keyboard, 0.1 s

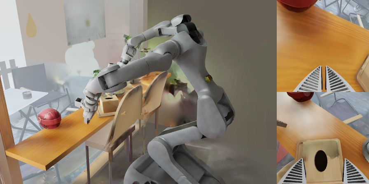R -208 587 1600, -43 89 -15, -27 4 96, 93. L -332 704 1354, -26 82 51, 34 -42 84, 8. Base. Camera 728, 0 34 94, 100 0 0

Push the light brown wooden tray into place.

R> d2 r2 w4 x27 L> x1
